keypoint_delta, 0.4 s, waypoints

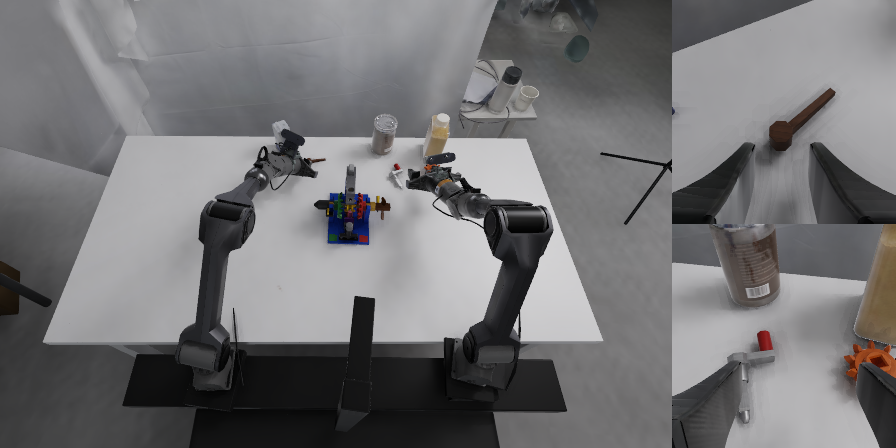R 274 840 705, -23 48 85, 97 5 23, 69. L -87 892 779, 38 65 67, 86 3 -51, 28. Camera 927, 1 85 52, 100 -2 0

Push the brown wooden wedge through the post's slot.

R544544501505479516516473512 L511514516499499500507499496
